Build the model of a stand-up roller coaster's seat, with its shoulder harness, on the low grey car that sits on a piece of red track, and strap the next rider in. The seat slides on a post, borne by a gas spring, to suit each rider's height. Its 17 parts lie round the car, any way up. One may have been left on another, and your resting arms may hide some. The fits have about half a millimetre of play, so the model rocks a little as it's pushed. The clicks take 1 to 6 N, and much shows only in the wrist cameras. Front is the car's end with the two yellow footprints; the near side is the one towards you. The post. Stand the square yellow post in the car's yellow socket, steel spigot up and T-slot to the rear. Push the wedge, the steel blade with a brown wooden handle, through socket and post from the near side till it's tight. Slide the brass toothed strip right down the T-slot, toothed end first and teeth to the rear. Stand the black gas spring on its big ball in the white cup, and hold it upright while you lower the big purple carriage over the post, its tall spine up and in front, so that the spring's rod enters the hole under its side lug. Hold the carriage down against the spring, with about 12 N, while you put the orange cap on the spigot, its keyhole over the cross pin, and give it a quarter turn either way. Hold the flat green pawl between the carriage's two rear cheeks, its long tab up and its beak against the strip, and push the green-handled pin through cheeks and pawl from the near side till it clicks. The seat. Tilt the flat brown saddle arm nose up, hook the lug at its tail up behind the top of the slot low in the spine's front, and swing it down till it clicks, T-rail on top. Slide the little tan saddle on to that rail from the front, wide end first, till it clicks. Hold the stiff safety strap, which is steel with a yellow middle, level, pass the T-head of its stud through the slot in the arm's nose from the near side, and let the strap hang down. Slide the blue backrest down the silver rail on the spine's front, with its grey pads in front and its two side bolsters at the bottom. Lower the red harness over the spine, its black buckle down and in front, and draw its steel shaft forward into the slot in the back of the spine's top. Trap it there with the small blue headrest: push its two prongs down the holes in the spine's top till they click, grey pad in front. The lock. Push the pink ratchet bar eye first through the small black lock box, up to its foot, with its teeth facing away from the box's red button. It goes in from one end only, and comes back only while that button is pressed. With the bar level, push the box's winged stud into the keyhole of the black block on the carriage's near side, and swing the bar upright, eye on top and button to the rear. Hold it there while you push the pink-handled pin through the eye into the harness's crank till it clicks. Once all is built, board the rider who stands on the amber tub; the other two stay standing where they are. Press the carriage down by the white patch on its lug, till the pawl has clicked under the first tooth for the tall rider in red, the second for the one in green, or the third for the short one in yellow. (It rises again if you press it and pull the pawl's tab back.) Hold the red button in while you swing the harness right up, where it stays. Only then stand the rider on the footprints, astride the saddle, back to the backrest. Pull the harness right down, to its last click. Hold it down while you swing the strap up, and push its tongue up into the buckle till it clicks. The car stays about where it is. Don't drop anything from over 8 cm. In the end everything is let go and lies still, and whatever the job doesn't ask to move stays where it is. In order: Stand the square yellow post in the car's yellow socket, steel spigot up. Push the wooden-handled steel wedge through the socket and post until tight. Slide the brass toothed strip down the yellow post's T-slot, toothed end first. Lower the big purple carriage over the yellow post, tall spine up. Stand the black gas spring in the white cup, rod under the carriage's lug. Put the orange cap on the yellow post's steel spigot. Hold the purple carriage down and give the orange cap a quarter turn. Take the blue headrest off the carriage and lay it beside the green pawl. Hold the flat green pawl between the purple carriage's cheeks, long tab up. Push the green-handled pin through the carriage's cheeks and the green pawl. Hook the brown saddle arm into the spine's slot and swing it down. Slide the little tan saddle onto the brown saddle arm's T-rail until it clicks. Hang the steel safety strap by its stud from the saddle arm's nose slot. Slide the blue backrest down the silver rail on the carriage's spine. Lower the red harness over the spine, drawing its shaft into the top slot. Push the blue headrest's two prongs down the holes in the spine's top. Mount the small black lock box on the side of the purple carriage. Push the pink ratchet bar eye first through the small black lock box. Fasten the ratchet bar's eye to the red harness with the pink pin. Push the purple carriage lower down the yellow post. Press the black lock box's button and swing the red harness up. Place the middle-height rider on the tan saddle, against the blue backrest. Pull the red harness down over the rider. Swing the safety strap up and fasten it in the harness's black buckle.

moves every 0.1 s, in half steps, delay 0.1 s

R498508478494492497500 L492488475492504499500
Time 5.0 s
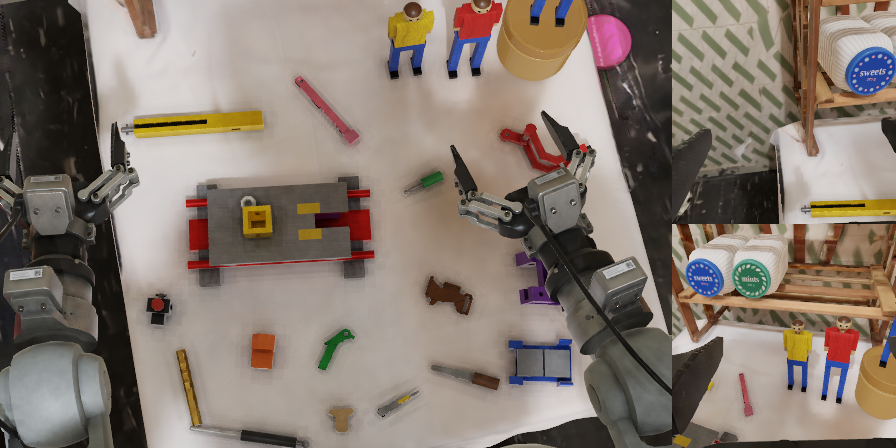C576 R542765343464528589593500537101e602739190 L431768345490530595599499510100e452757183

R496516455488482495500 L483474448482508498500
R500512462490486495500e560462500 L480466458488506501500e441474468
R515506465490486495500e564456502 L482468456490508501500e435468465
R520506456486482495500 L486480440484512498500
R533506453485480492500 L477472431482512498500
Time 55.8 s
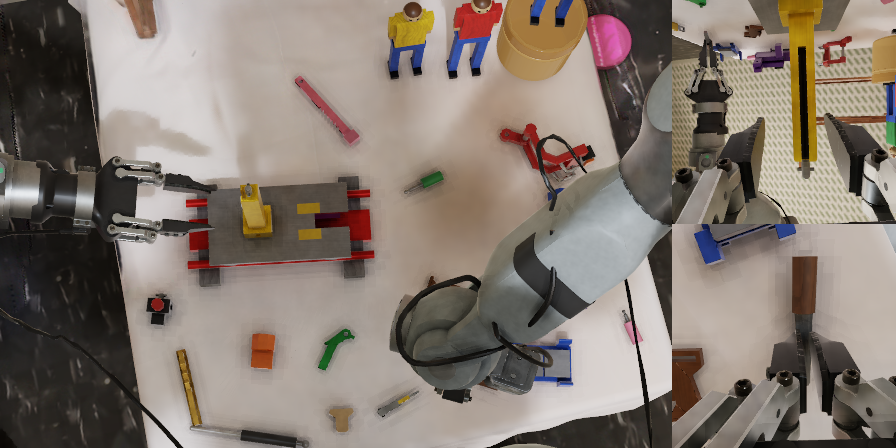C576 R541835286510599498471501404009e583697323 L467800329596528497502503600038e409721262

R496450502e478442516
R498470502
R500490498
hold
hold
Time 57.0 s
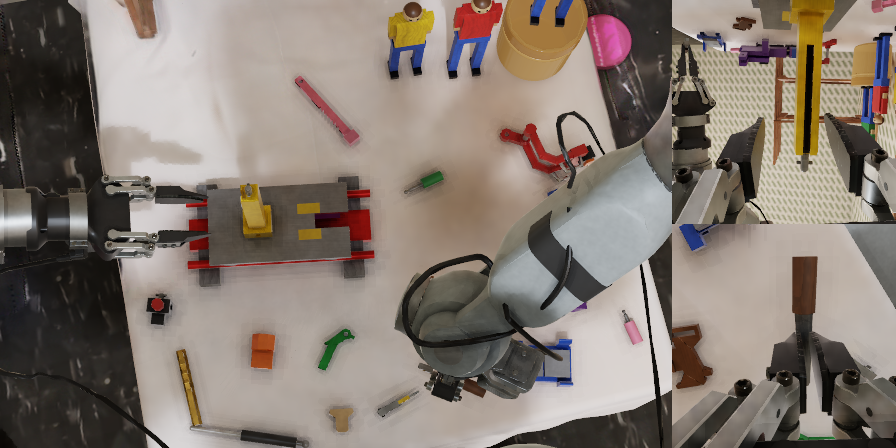C576 R534826284498600491456492411009e589688323 L466799324596526513484514598038e398717248

R448468519492530521493e547480489 L520484444477472492495
R453468526492530521493 L525482446479472492495
R453468528492532521493 L526484444479472492500
R459466530492532521493 L527484446477472490500e472478419
R457466530490530521493 L529484447477472490500e477478423
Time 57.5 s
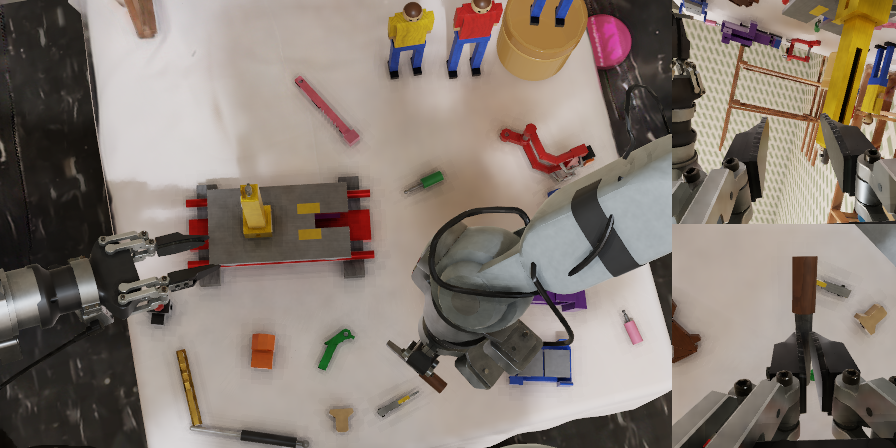C576 R522819289477596487436474427009e602685319 L469796313591525534459533585033e387709228

R461466532490532521493 L533482451479470492500
R458466536492532521493 L533482453479470492500
R462468536492532521493 L539484452479472490495
R460468534492530521493 L539488452477472492495
R463470532490532521493 L543490454477472492500
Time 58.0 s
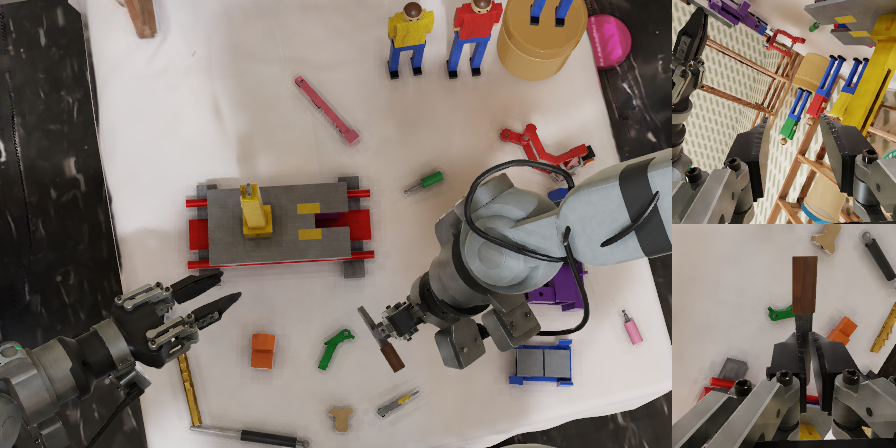C576 R512810296456589488425456450009e613685313 L475794304579528554440550562029e383704214

R461468532490532521493 L545490456479472492500
R463470532490530521493 L546494458479470492500
R461470530490530521493e531520475 L546496460477470490500
R459474526492532521493e526526476 L548500463477472490500
R460476520492528519493 L543504468481474492500
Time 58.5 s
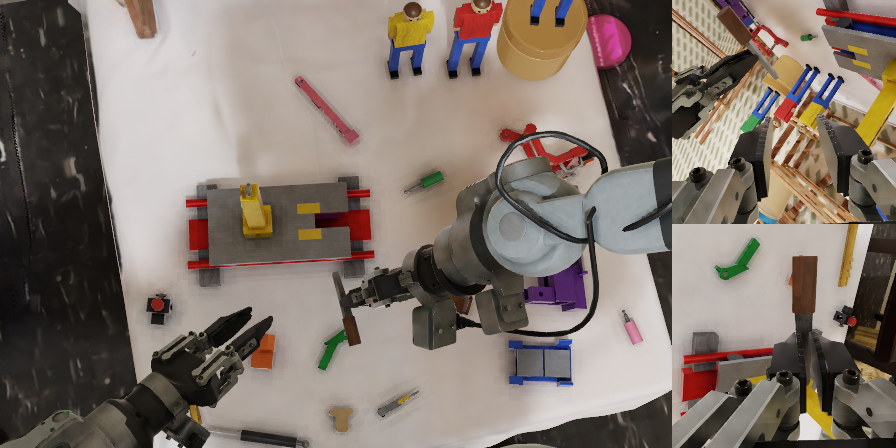C576 R502803304437578496425438476009e620688308 L483794297564536568430563533029e383702208

R473484507493518513493 L534502477486484495500
R480494500495512510493 L532504481488486495500
R484500494497512508493 L523508488488484495500
R485502490497510508493 L528508485489486493500
R487500491495508506493 L521506490490488495500
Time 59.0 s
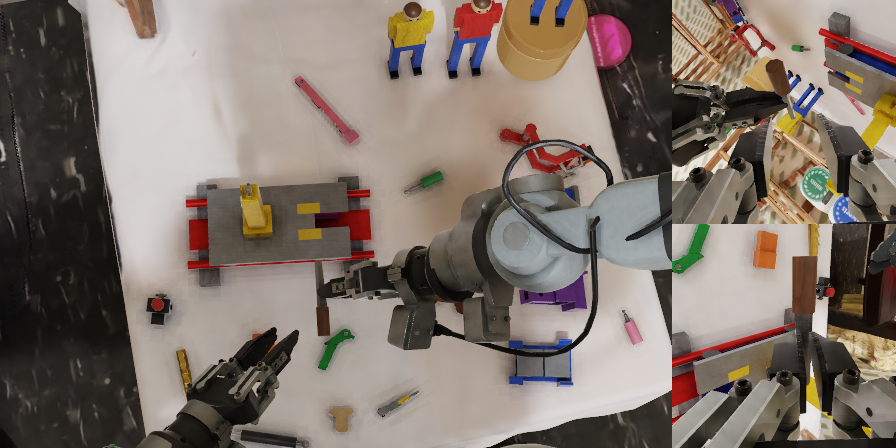C576 R497801304430572501429431489009e621691306 L489796293554541573429568515029e384707207

R492500495498504504493 L515502491494492497500
R494498499 L515502493496494498500e507518487
L513506493494492497500e510522485
L515508493492490497500
L517506496492490497500
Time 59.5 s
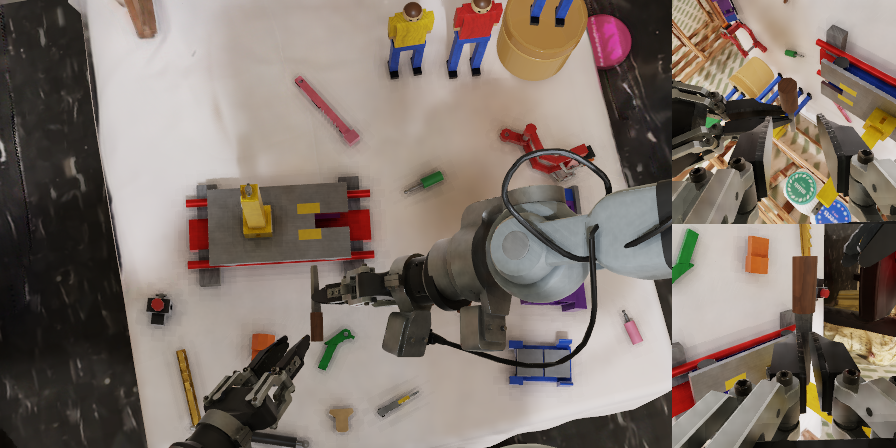C576 R496802304430571502429430491009e622693306 L492798292549544575429570505029e386711206

L512502497496494498500
L506498499
hold
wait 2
L505504511
L508508519500502502500
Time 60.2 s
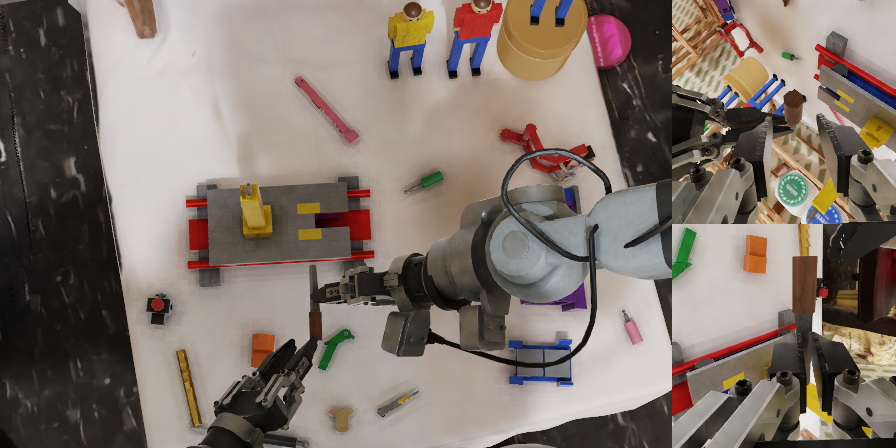C576 R496801304429571502429430491009e622693306 L494798292548545576430571502029e387714207

L510510521
L504508520
L503506512
L503506510e507512491
L505508513e509516491
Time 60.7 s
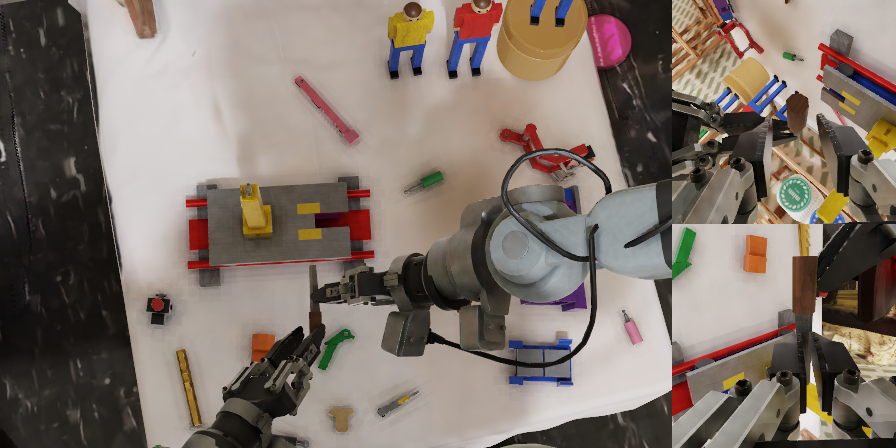C576 R496801304429571502430430491009e622693306 L496800296548545575429570503029e389717209

L505508513
L505510511
L504508504500500502472
L500504502500500502472
L498502500500500502482
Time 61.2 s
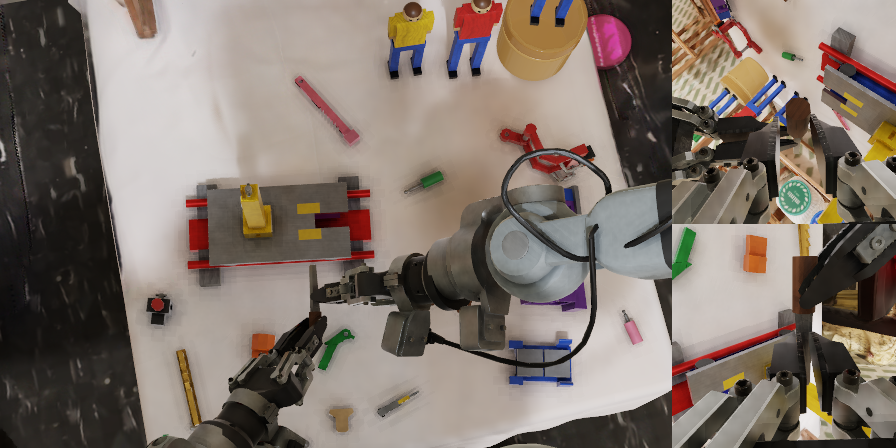C576 R496801304429571502430430491009e622693306 L497802298547546575428570502014e390719208

L500500500500502500488
L502500500500502500488
L502500500500502500488
hold
hold
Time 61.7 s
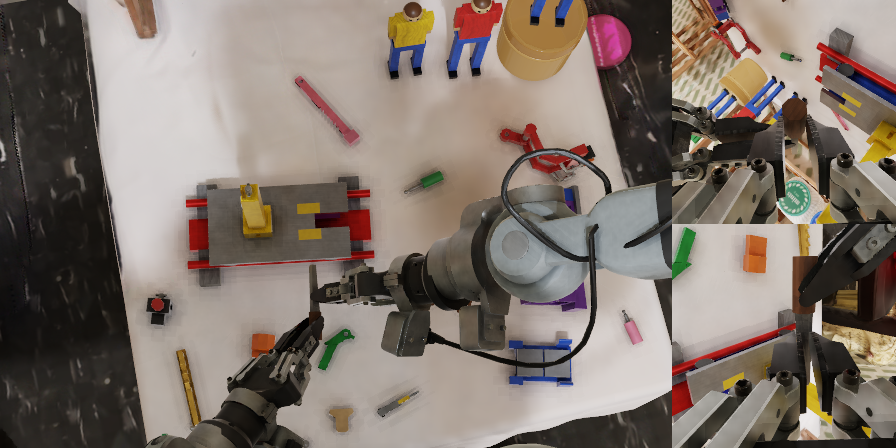C576 R496801304429571502430430491009e621693306 L497802298548546575428570503013e390719208

hold
hold
R500500500500500500514
R500500500500500500514
R500500500500500500511
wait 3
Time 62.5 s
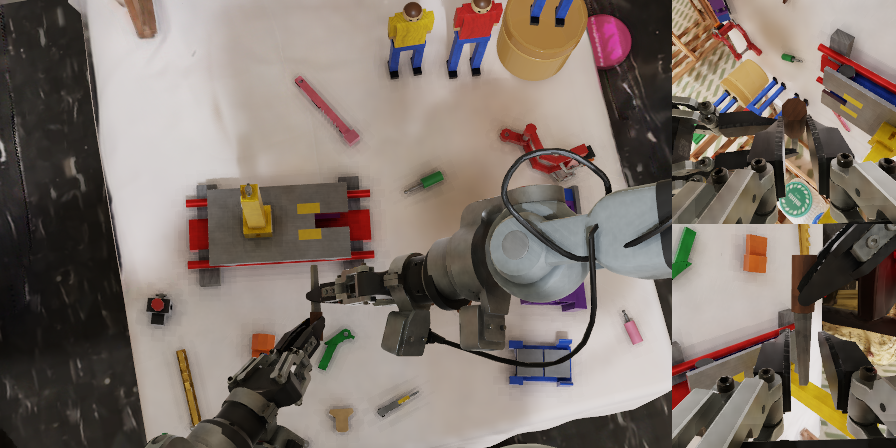C576 R496801304429571502430430491021e623692305 L497802298548546575428570503013e390719208

hold
R518482500
R534466499
R540460500
R539460496
R522476496
R506492499
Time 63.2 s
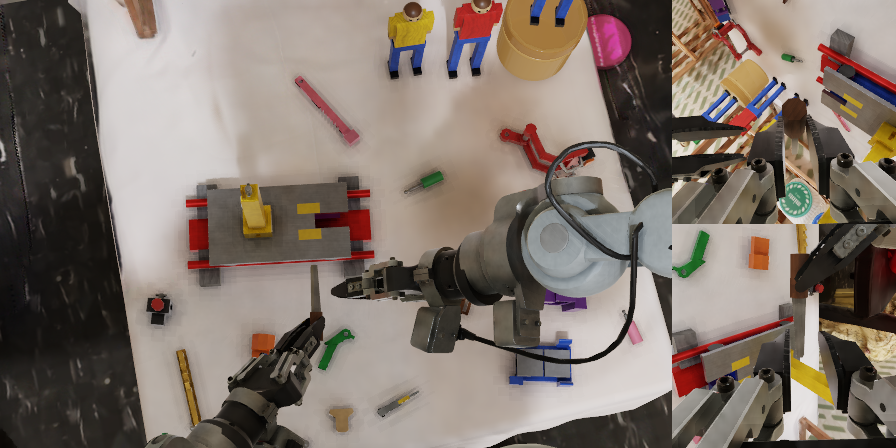C576 R504793304429570502430429491021e630687300 L497802298548546575428570503013e390719208

hold
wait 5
L488498501497498512490
L474496501493498525490
L471508505493502531490
L469528511495502534490
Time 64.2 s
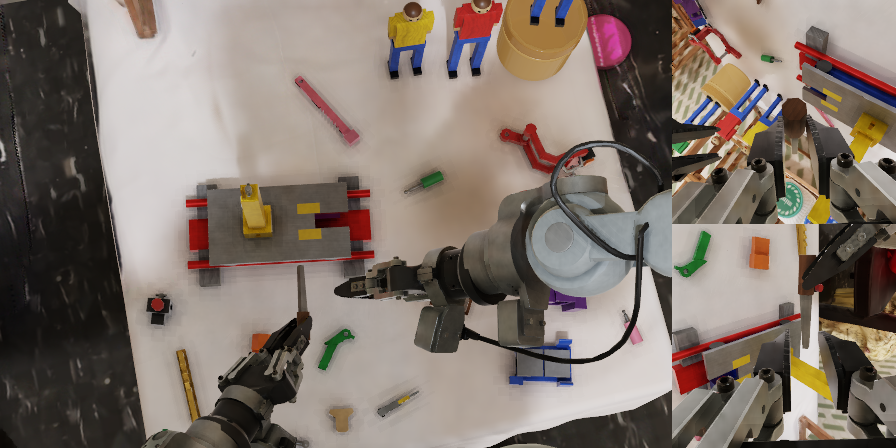C576 R504793304429571502430430491021e630686299 L491803299539556573418558500014e390719210

L466544515492500537490
L470550515492500537490
L474550524492500537490
L476550524492500535490
L486528519496500522490
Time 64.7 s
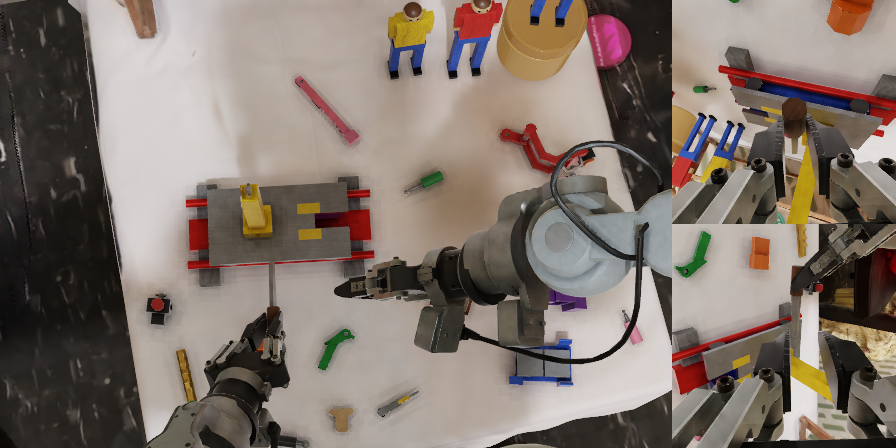C576 R504793304429571502430430491021e630686299 L483816303517571569404527496014e394725218

L490526515496500520490
L488528517496500522490
L494526520496502520490
L490522517496502516490
L495512510499500510490
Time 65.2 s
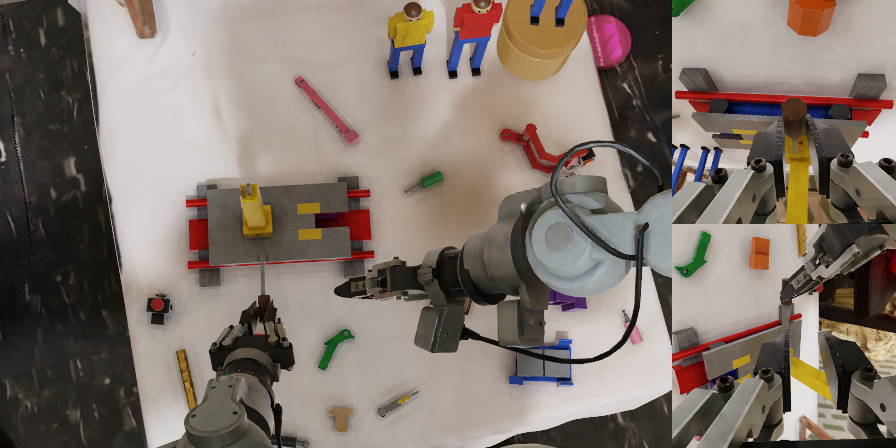C576 R504793304429571502430430491021e630686299 L481822307505575566401511495014e399731225

L497510510499500508490
L499512508497502508490
L497512512497500510490
L497510512499500510490
L501510512499500508490
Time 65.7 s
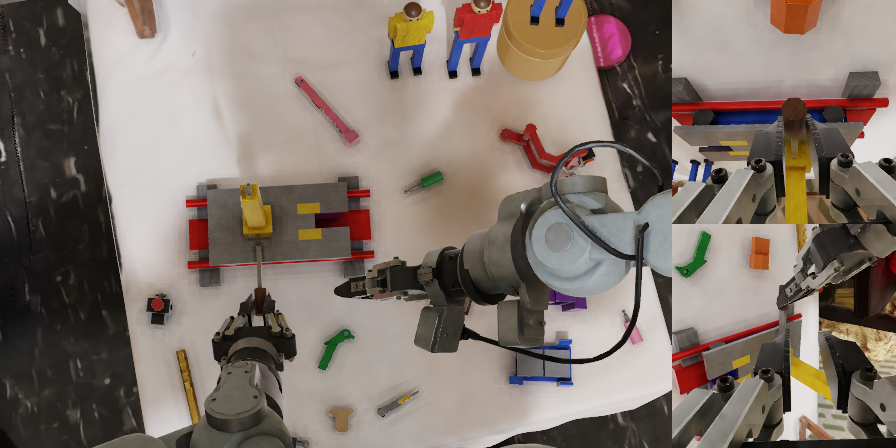C576 R504793304429571502430430491021e630686299 L480824309499576565400504494014e402734228

L497510510499500508490
L499506506
hold
hold
hold
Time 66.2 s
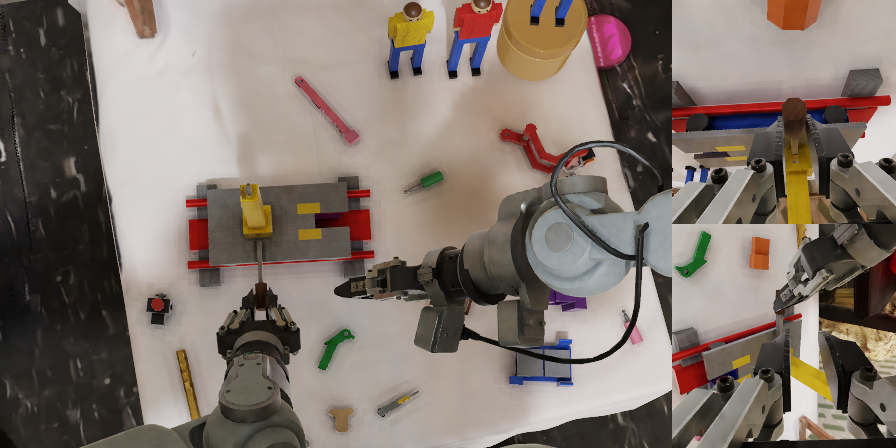C576 R504793304429571502430430491021e630686299 L480825310497576565400501494014e404736230

L498502500506502503490
L498500500514502501490
L500504498510500501490
L500508498
L500502504
hold
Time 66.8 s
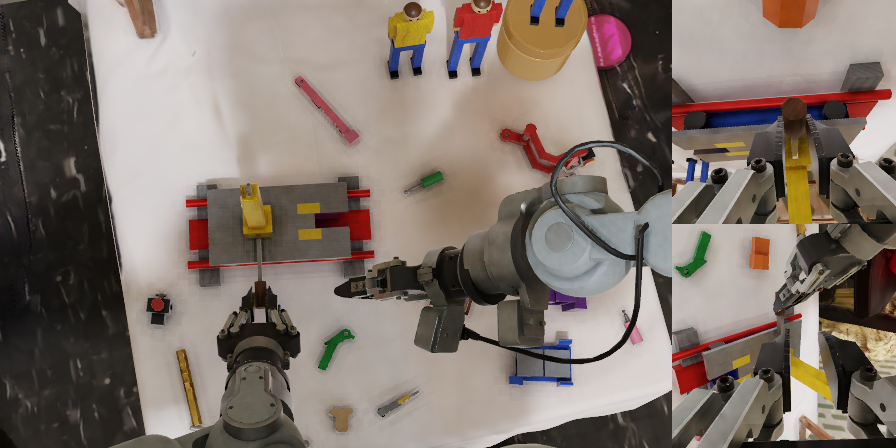C576 R504793304429571502430430491021e630686299 L479825311496572569400500495014e404736229

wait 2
L498500500496500500490
L496500500492498499490
L498496504
L502496504
L504500502
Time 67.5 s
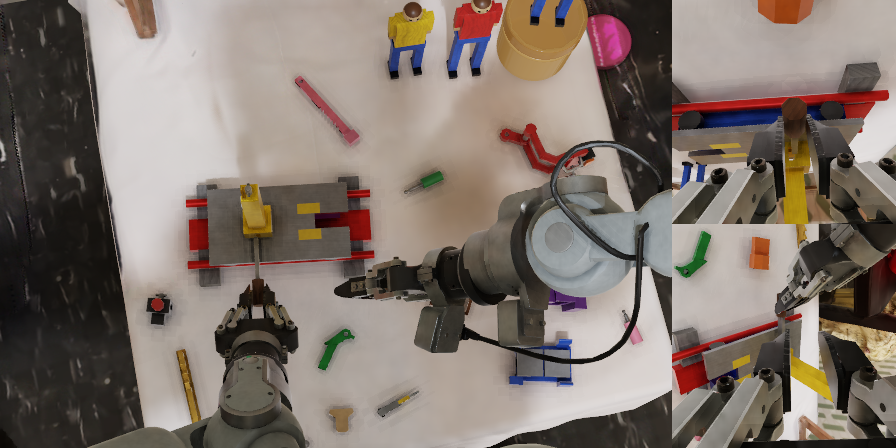C576 R504793304429571502430430491021e630686299 L479825312496574567400500494014e404736230

L504500502
L502500504
L500502504
L500500504
L501498506
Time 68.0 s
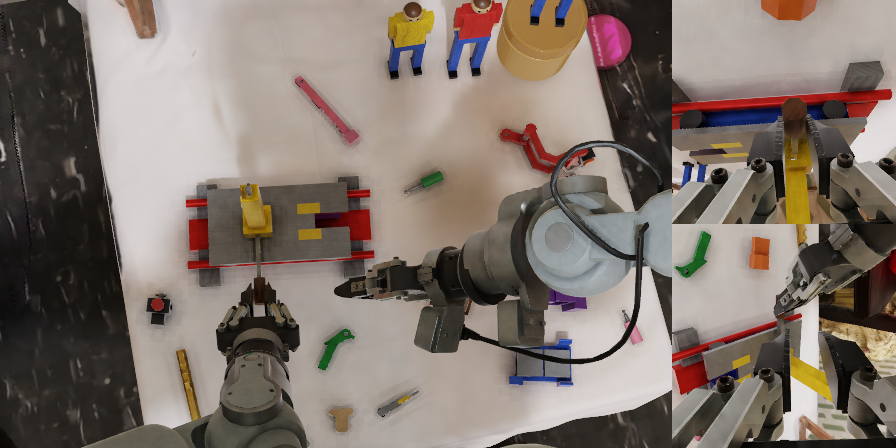C576 R504793304429571502430430491021e630686299 L479825312496574567400500494014e405736230

L501498506
L500498504
hold
hold
hold
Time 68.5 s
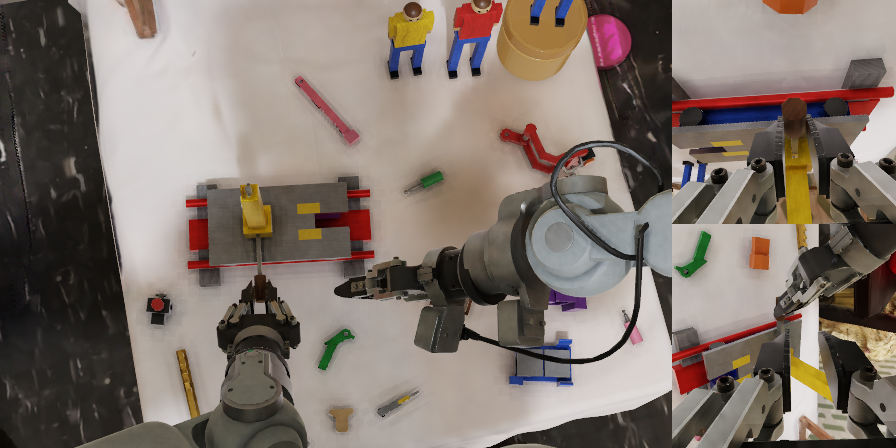C576 R504793304429571502430430491021e630686299 L479825313496574567400500494014e405736230

L500502500502502500490
L498504498504502500490
L498504496
L499504494504500500490
L498502496
L499502494
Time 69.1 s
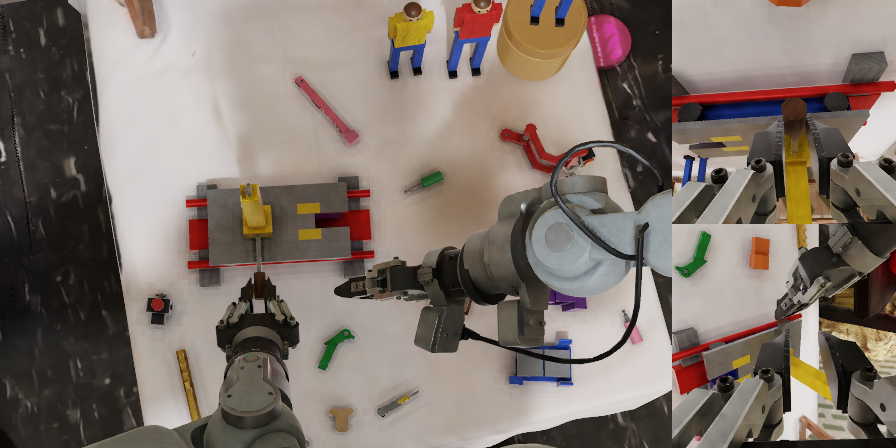C576 R504793304429571502430430491021e630686299 L479825313496572570400500495014e404736230

hold
L500500500
hold
L500500502
L502500504
L499500506
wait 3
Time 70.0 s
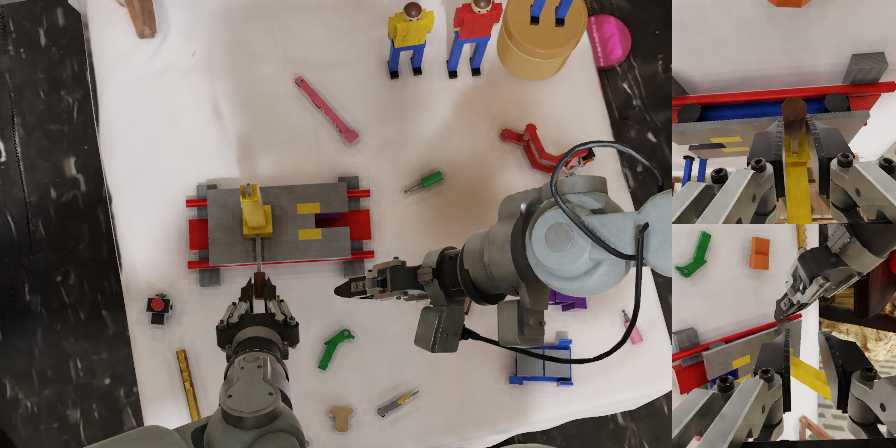C576 R504793304429571502430430491021e630686299 L479825314496572570400500495014e405736231

hold
L499500514
L499500528
L498498538
L498498536
L498498522
L498498518
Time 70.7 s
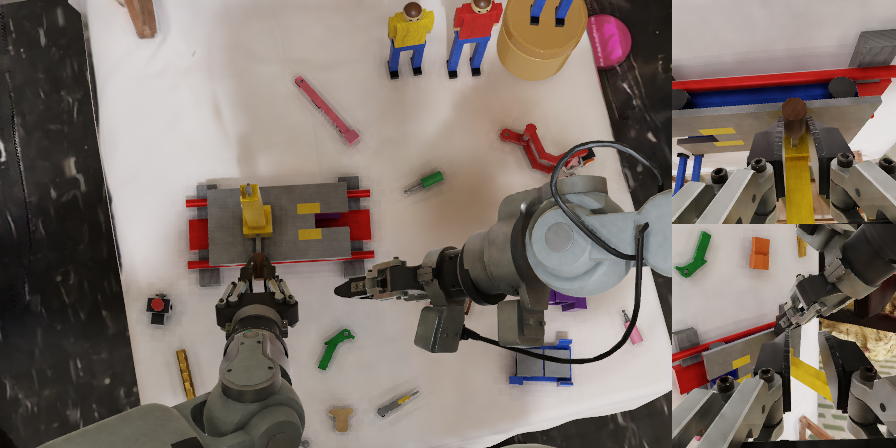C576 R504793304429571502430430491021e630686299 L479825321496572570400500495014e406736233

L498498518
L498498516
L499496512
L499494512
L497492514
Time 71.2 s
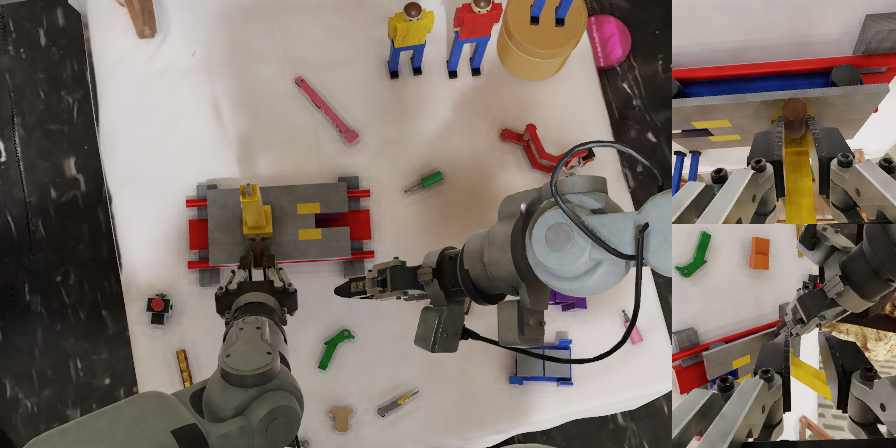C576 R504793304429571502430430491021e630686299 L479825323496572569400500495014e406736235

L496492516504498500490
L496490520
L496488522
L496488520
L494488520
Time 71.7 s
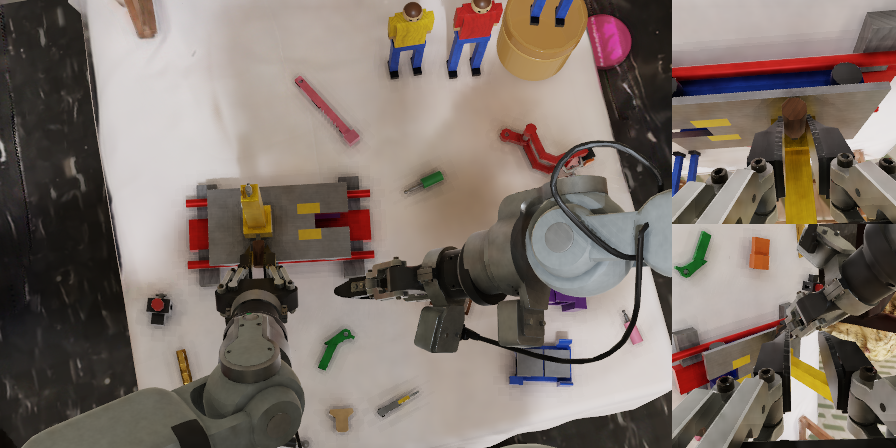C576 R504793304429571502430430491021e630686299 L479825324496573569400500495014e406736235

L494488520
L496488520
L496488520
L494488520
L494488520
L496488520
L496488518
L494488518
L494488520
L496488520
L496488518
L497492514
L497494510
L497496506502500500490
L500500502500500500490
L500498502500500500520
L500498502500500500520
L500498502500500500517
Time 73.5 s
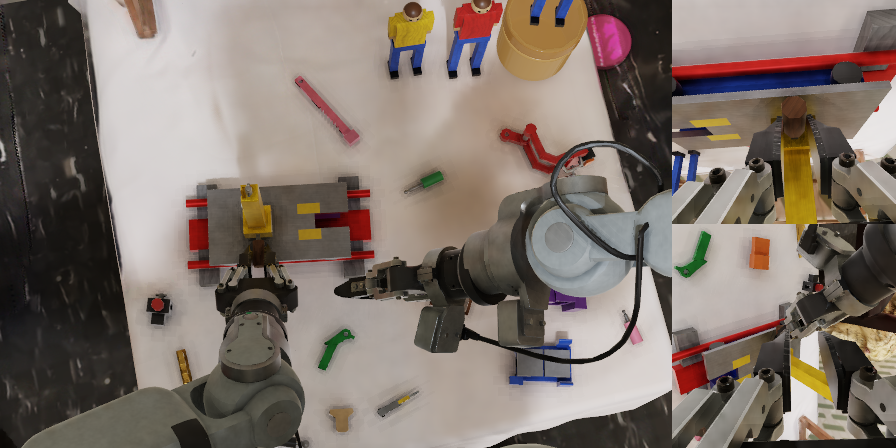C576 R504793304429571502430430491021e630686299 L478824324496572569400500494027e406736235

L500500500500500500506
hold
hold
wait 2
L502484484
L503470470
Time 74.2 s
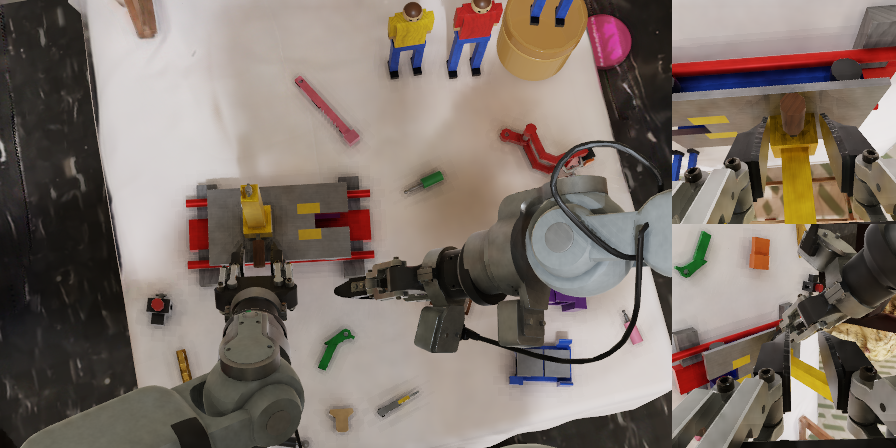C576 R504793304429571502430430491021e630686299 L478823324495572569400499494032e406736235

L508462463
L510466461
L507480475
L505494488
L502500496
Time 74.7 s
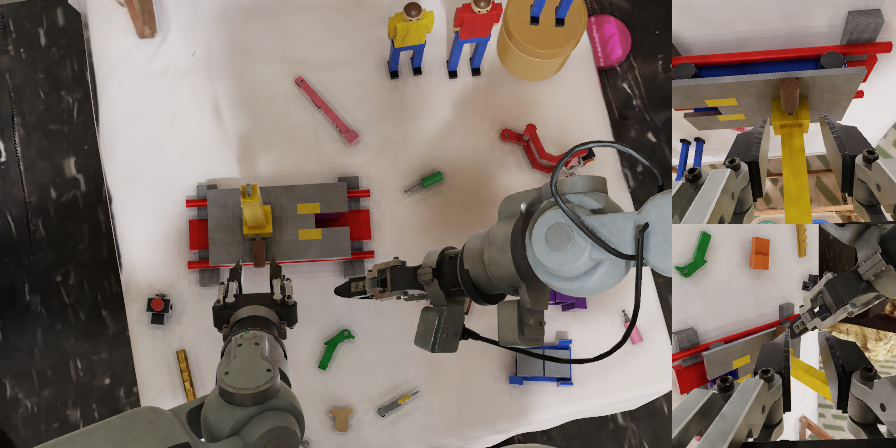C576 R504793304429571502430430491021e630686299 L479817318496572569400500494032e403734232

L502500496
L502500496
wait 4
L484504474492498499500
L471508449484496496500
L462506438480494494494
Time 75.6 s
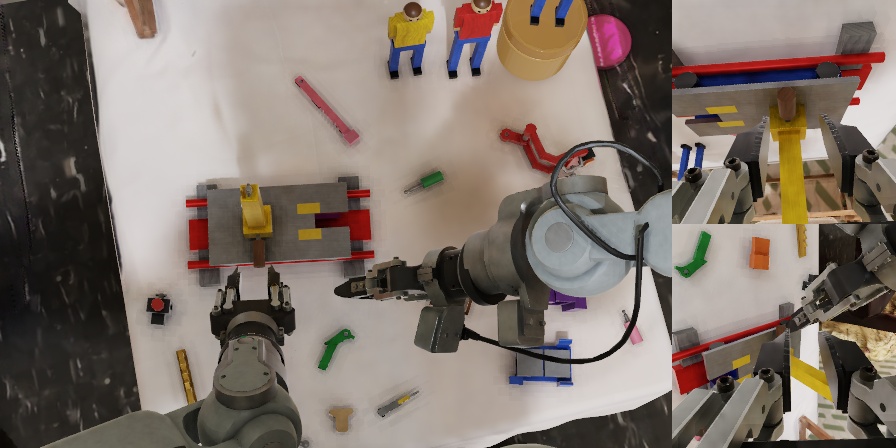C576 R504793304429571502430430491021e630686299 L476818312495576565400500493032e401732230

L464502440480494494494
L469498449482494494495
L469498447482494494495
L465498444482494494500
L467500448484494496500
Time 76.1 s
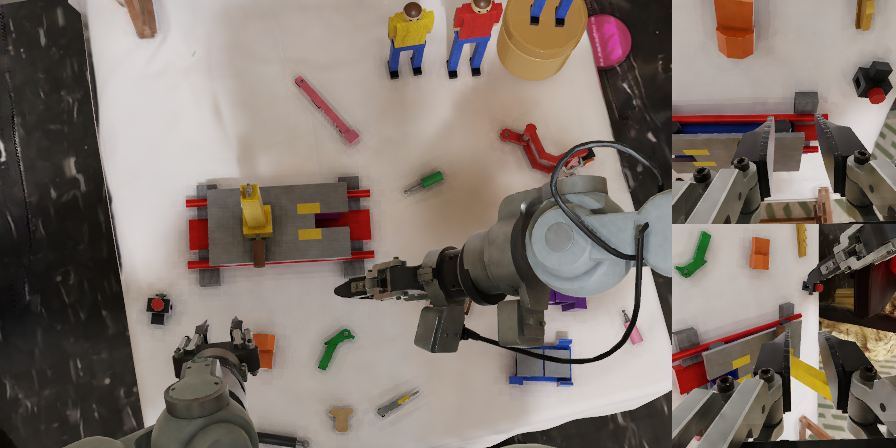C576 R504793304429571502430430491021e630686299 L466819297496586550401503487024e394724222

L469500447484494496500
L470502441482494494500
L469502445482494496500
L477506449484494496500
L487510452486494495500
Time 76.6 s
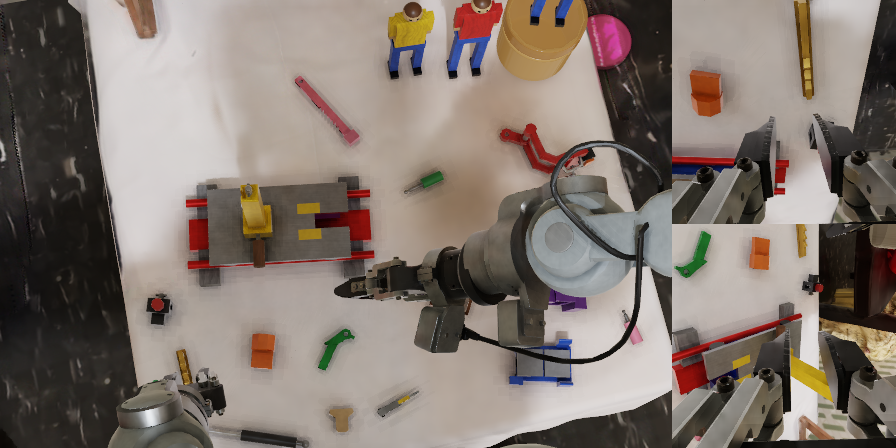C576 R504793304429571502430430491021e630686299 L459820283497593537402504482024e389717216

L488514455486496497500
L491512465488496497500
L494506479494498497500
L499508486494498499500
L505512486494498499500
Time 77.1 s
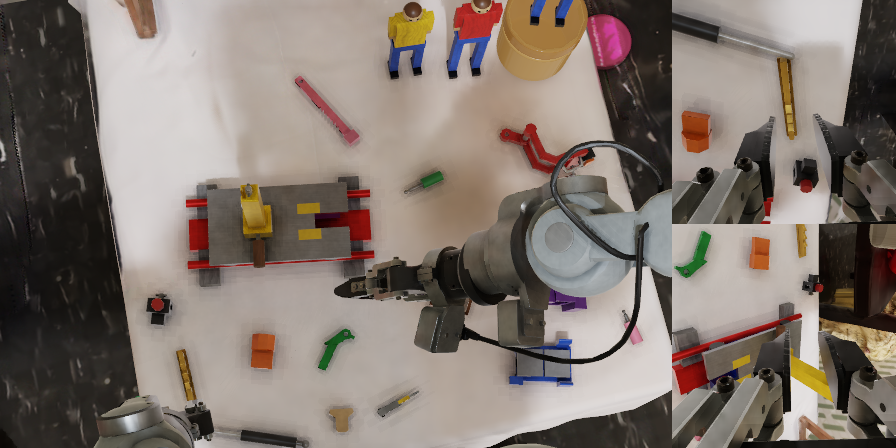C576 R504793304429571502430430491021e630686299 L457823274498596528402504478024e387714213

L509514489496498498500
L503514490496498498500
L505514490494498497500
L505512490
L505512492496498500500
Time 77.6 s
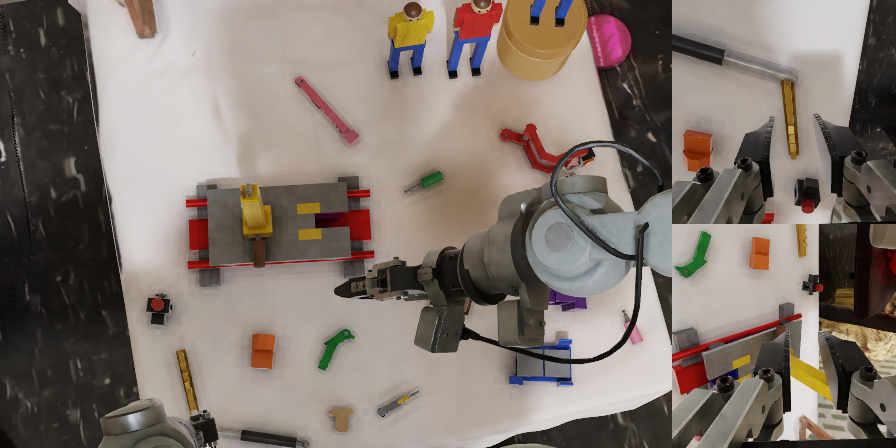C576 R504793304429571502430430491021e630686299 L459826272499597524403505478024e388715214

L503508494
L500504500
hold
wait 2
L502524504502496504500
L503546506501496508500
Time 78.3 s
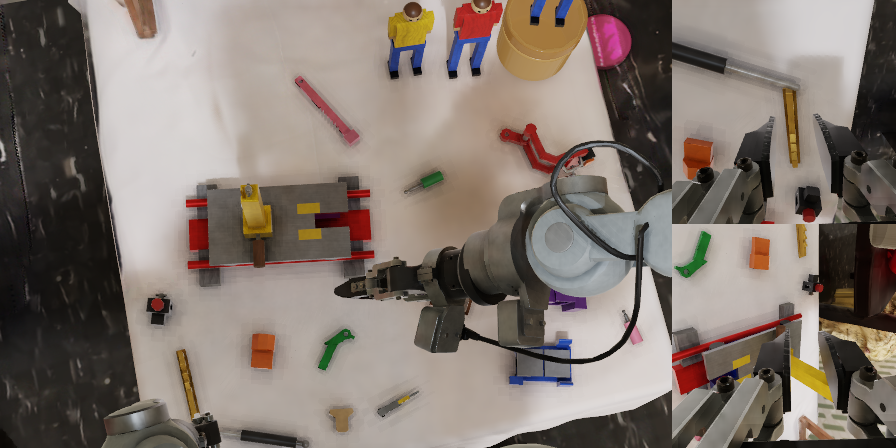C576 R504793304429571502430430491021e630686299 L459828272497597524403503476024e389717215

L506550503499498506500
L498542504
L495530506
L497522506
L500510504502500502477
